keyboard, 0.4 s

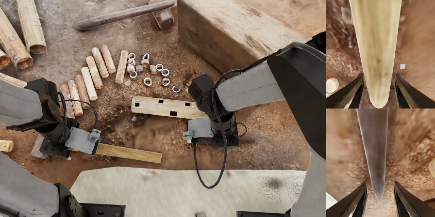R 167 645 213, 27 96 -1, 3 0 100, 46. L -293 646 199, -16 99 3, -16 0 -99, 50. Camera 666, -2 90 43, 100 2 0

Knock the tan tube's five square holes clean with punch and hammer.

R> a4 r18 s1 L> d3 r19
